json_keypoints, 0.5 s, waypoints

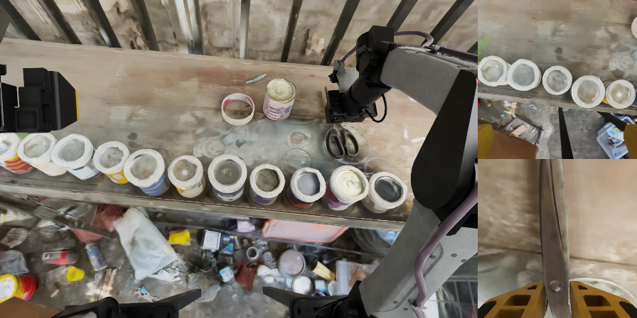R 435 -266 29, 20 1 -98, 4 -100 0, 16. L 273 252 312, 45 -2 -89, 0 -100 2, 94. Camera 78 3 584, 41 -3 -91, -3 -100 2
{"right": {"points": [410.4, -267.1, 146.9, 433.9, -247.9, 29.5, 435.3, -283.5, 29.3]}, "left": {"points": [218.6, 254.5, 418.7, 272.8, 194.9, 313.0, 273.0, 308.9, 310.3]}}

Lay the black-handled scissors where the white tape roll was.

{"right": {"points": [411.4, -266.1, 132.6, 431.1, -254.7, 14.3, 431.9, -274.7, 14.2]}, "left": {"points": [218.5, 254.5, 418.6, 272.8, 194.9, 313.0, 273.0, 308.9, 310.3]}}
